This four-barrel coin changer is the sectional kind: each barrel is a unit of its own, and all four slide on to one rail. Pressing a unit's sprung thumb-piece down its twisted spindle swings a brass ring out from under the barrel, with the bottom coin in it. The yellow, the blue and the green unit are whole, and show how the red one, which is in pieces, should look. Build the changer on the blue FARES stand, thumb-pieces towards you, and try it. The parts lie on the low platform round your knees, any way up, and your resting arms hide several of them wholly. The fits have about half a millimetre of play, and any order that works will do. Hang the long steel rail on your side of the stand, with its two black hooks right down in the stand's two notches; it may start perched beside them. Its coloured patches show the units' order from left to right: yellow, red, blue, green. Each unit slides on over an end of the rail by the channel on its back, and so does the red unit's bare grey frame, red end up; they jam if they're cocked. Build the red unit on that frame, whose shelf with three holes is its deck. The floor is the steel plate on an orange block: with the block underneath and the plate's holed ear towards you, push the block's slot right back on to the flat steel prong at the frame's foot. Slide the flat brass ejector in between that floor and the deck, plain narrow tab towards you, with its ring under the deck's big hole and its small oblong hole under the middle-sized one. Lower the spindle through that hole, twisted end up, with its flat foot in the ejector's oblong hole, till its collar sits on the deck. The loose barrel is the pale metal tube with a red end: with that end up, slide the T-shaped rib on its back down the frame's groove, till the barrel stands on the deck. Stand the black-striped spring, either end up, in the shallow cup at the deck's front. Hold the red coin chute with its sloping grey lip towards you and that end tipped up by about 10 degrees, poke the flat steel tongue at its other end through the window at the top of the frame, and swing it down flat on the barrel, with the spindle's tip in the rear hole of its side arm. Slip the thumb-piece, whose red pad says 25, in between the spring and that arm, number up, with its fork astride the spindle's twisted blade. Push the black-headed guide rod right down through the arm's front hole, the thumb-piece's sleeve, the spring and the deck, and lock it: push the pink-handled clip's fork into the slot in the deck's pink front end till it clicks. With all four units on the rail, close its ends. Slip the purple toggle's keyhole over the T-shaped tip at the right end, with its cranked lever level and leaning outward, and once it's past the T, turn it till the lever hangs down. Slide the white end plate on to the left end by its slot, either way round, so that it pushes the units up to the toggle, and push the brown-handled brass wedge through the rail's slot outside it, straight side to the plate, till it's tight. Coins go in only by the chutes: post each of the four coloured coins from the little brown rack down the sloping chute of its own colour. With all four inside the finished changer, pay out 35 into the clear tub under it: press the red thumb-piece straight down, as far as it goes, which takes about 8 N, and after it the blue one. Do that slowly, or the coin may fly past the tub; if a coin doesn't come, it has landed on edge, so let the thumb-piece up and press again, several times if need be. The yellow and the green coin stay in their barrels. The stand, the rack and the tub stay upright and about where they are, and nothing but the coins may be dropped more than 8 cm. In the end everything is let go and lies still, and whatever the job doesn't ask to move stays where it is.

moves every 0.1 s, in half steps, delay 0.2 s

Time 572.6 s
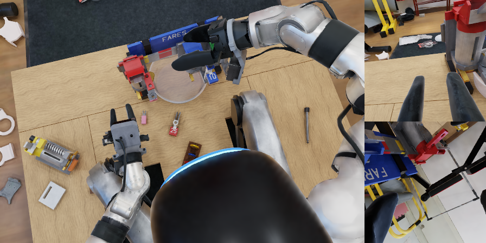C577 R498624315411546498476450417085e568589285 L460655294472519594595519524024e457631210

L420470480490496509500
L445478486496496505500
L436462482495498507500
L416444474493498512500
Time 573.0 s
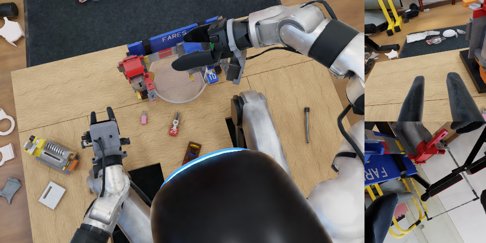C577 R498624315411546498476450417085e568589285 L450652291470523593594525524024e451623206

L403418467491500516500
L413404469492502514500
L432388470494506515500
L449374472496510516500
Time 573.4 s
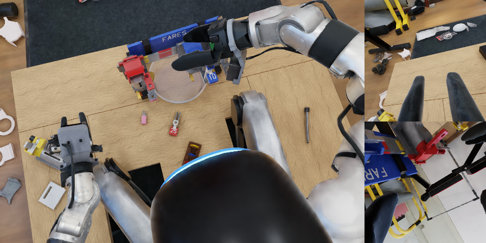C577 R498624315411546498476450417085e568589285 L434641284470529591591536519024e446605204

L474406489503508510500
L498430521514506502500
L495454522521498496500
L494478510507500503500
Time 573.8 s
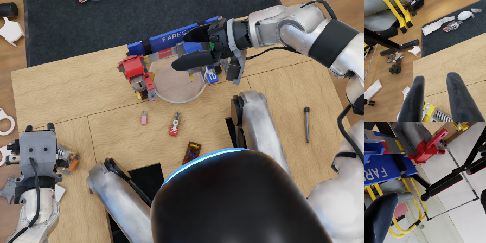C577 R498624315411546498476450417085e568589285 L430629280472530591590541514024e444586205

L493484508506500502500
L493486506
L493486506
L493486506
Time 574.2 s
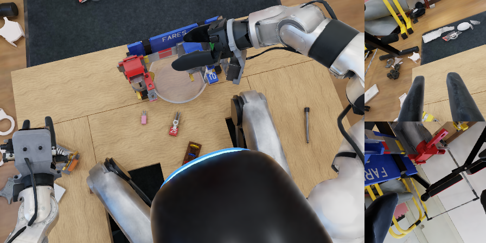C577 R498624315411546498476450417085e568589285 L430628281473529592591540514024e444587204

L491488505
L491488505
L491488505
L493488506
L493488506
L494488504
L491488505
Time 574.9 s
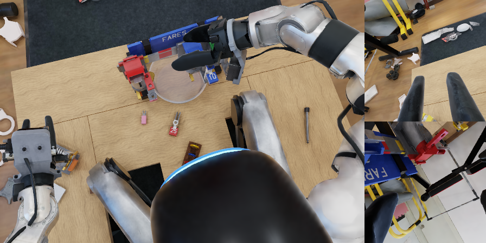C577 R498624315411546498476450417085e568589285 L430628281473529592591540514024e444587204

L491488505
L491490505
L494490504
L494488504
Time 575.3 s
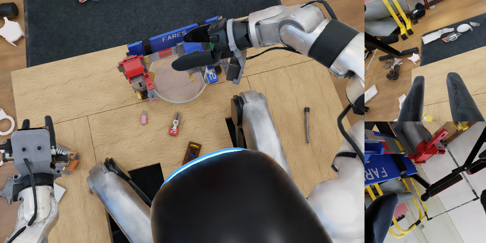C577 R498624315411546498476450417085e568589285 L430628281473528592591539515024e444586205

L494488504
L492490503
L490492504
L491490505
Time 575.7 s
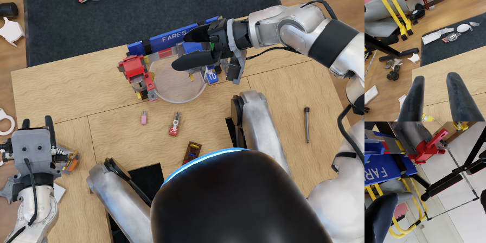C577 R498624315411546498476450417085e568589285 L430628281473528592591540514024e444586205

L493490506
L494490504501498507500
L492490503
L492490503
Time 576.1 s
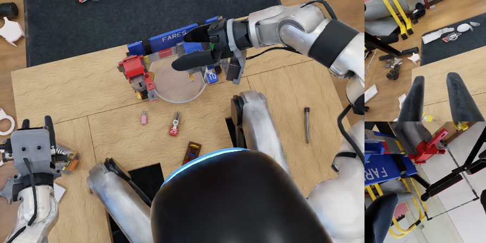C577 R498624315411546498476450417085e568589285 L430628281472528592591539515024e444587204

L494490504
L496490505
R474488496500504515460 L496490505
R445476491501508529460 L496490505
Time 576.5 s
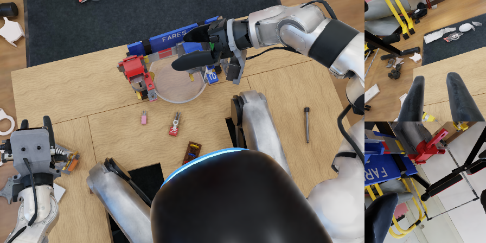C577 R498624315411546498476450417085e567589285 L430628281471528592590540516024e444587204

R450474490500506526465 L493490506
R451468493498510527483 L493490506
R450464495495516533494 L493488506e500492506
R448460496489520537500 L496488505e501488509
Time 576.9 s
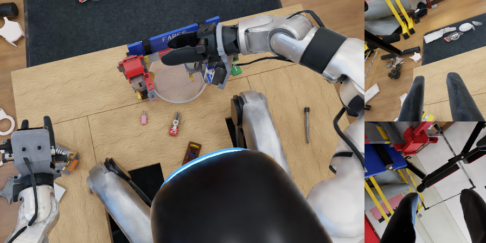C577 R489620314405532504478446418037e566593285 L430629281471529591590540516024e444587204

R454456501489524537500 L495484507
R465460507485526533500 L493480508506500502500
R471466508481528531500 L491488505
R479472513478528528500 L491488505e501500498
